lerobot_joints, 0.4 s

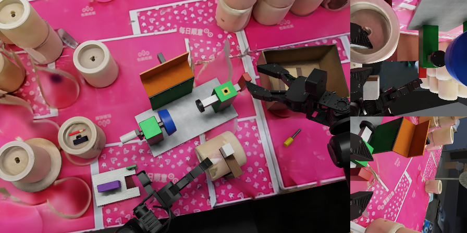R joints 18 -31 -21 -127 -21 41 43, 471 -280 219, 70 54 -47, 61 -79 0, 56. L joints 18 26 -32 -103 89 25 -22, 264 -86 120, 41 -91 0, 0 0 100, 35. Camera 213 28 1021, 24 -6 -97, -25 -97 0
{"right_j1.pos": 17.9, "right_j2.pos": -30.9, "right_j3.pos": -21.3, "right_j4.pos": -126.9, "right_j5.pos": -20.8, "right_j6.pos": 41.4, "right_j7.pos": 42.5, "right_grip.pos": 52, "left_j1.pos": 17.9, "left_j2.pos": 25.9, "left_j3.pos": -31.6, "left_j4.pos": -103.0, "left_j5.pos": 88.7, "left_j6.pos": 25.0, "left_j7.pos": -21.7, "left_grip.pos": 32}

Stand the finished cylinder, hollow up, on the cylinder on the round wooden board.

{"right_j1.pos": 17.9, "right_j2.pos": -30.9, "right_j3.pos": -21.3, "right_j4.pos": -126.9, "right_j5.pos": -20.8, "right_j6.pos": 41.4, "right_j7.pos": 42.5, "right_grip.pos": 51, "left_j1.pos": 17.8, "left_j2.pos": 25.3, "left_j3.pos": -31.7, "left_j4.pos": -102.9, "left_j5.pos": 88.5, "left_j6.pos": 24.6, "left_j7.pos": -21.3, "left_grip.pos": 0}
